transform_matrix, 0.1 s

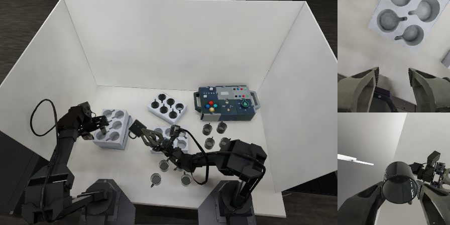R 215 91 374, 43 75 51, 32 41 -86, 48. L 262 323 242, 1 -1 -100, 39 -92 1, 46. Camera -104 -24 1030, 53 2 -85, 0 -100 -2
right matrix: 0.847 0.317 0.427 0.215 -0.528 0.406 0.746 0.091 0.063 -0.857 0.511 0.374; gripper: 0.048
left matrix: 0.920 0.392 0.011 0.262 0.392 -0.920 -0.005 0.323 0.008 0.009 -1.000 0.242; gripper: 0.046

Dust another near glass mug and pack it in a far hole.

right matrix: 0.750 0.335 0.571 0.270 -0.597 -0.029 0.801 0.086 0.285 -0.942 0.178 0.317; gripper: 0.036
left matrix: 0.920 0.391 0.013 0.262 0.391 -0.920 -0.005 0.323 0.010 0.010 -1.000 0.242
